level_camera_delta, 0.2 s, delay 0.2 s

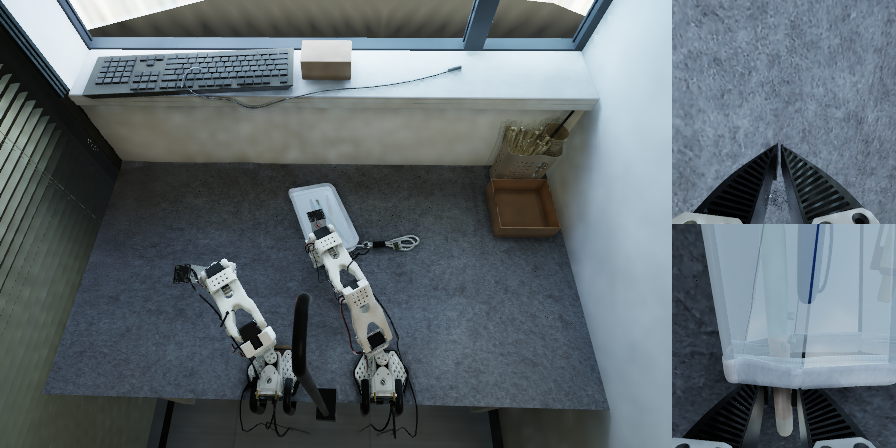R -32 903 391, 2 100 2, 94 -2 33, 9. L -255 849 324, -11 97 21, 0 -21 98, 0. Camera 927, -2 88 48, 100 2 0

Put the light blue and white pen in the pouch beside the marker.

R502502500500500500510 L498493503
